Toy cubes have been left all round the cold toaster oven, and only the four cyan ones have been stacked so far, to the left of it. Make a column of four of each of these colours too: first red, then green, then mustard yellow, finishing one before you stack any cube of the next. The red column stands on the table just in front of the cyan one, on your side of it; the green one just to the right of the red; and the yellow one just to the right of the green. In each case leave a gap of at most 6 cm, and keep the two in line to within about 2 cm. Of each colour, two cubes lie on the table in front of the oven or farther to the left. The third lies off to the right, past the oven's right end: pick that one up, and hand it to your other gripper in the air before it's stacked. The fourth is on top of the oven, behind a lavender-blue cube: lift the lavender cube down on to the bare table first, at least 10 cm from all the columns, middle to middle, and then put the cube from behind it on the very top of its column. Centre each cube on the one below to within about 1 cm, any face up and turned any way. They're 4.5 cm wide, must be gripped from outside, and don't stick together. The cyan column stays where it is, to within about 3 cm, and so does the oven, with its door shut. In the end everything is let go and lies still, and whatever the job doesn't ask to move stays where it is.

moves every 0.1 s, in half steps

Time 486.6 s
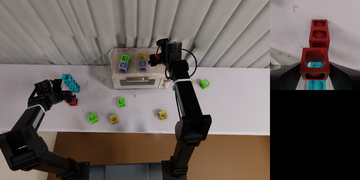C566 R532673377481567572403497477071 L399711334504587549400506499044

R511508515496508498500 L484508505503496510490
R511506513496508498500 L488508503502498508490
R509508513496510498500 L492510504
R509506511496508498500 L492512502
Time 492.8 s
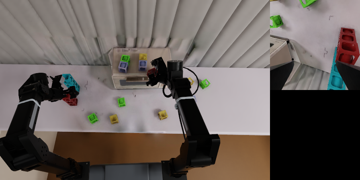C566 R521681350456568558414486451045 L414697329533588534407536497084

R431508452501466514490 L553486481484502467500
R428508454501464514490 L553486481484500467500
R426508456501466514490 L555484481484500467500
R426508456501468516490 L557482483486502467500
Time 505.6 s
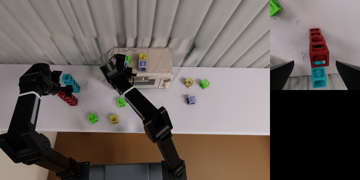C566 R483687368516560578402500520045 L400693329495597522400494505083

R500504500 L548506439481530513500
R498486492 L549522443479534513500
R497470482 L549528449481536511500
R495452474 L549536457481536509500
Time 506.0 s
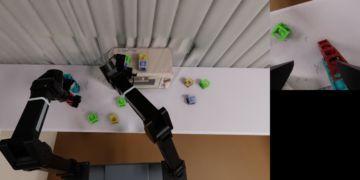C566 R484686366516562577402501519045 L410696319491599511404488526084

R491438473 L548542463484534507500
R495456484 L548548471484532505500
R502478492 L545548475486530505500
R504492498 L545552478486528505500
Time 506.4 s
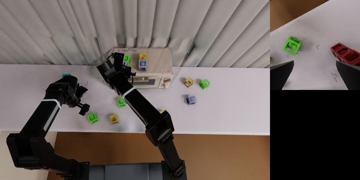C566 R482680363514562577402500518045 L420706312488599502414489549084

R504492500 L545554480486528503500
R504492500 L539552484486526503500
R504490500 L535548486488526503500
R502492500 L531542488488524503500
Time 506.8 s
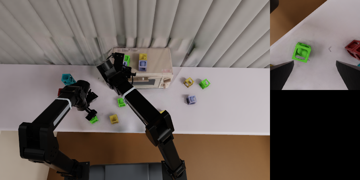C566 R482679363515562577402500519045 L427716309486599496424492564084

R502494500 L529538490488522503500
R500494500 L523532491488520503500
L521530489488520501500
L517524489490518501500
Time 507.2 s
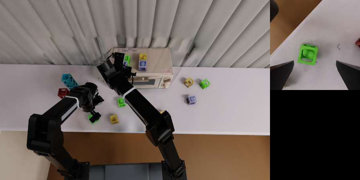C566 R483679363515561578402500519045 L432722309483598491433495574084

L517520491492518502500
L508512492494512502500
L508512492494510502500
L508512492492510504500
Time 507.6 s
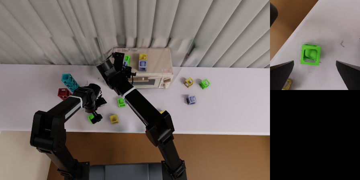C566 R482679363515561578402500519045 L433724308482598490438496578084

L508510492492508502500
L506508492494508502500
L507508490492510502500
L509510490492510502500
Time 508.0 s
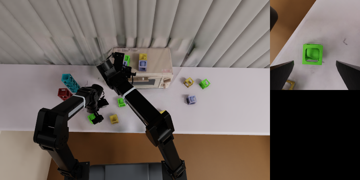C566 R482678363515561578402500519045 L435726308480597488443498582084

L507510490492510502500
L502506492494506502500
L502502494
L500500494
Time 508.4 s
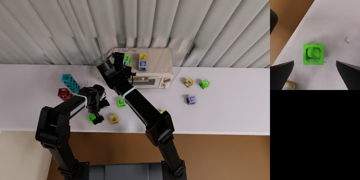C566 R482678363515561578402500519045 L436727308479597487446499584084

L500500492
L500500492
L500500492
L500500494
L500500496
